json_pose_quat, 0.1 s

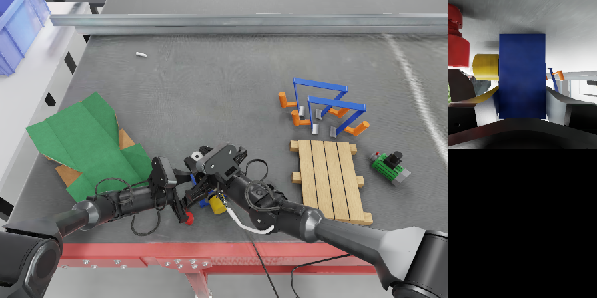R 369 17 186, 77 59 -24, -61 79 1, 26. L 355 25 74, 31 -89 -33, 95 32 0, 54. Camera 0 -9 746, 57 -5 -82, -10 -99 -1
{"right": {"position": [0.369, 0.017, 0.186], "rotation": [0.583, -0.252, 0.746, 0.201], "gripper": 0.026}, "left": {"position": [0.355, 0.025, 0.074], "rotation": [0.472, 0.474, 0.663, -0.337], "gripper": 0.054}}

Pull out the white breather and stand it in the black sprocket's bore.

{"right": {"position": [0.362, 0.014, 0.193], "rotation": [0.573, -0.259, 0.753, 0.195], "gripper": 0.000}, "left": {"position": [0.353, 0.027, 0.063], "rotation": [0.461, 0.475, 0.674, -0.329], "gripper": 0.013}}
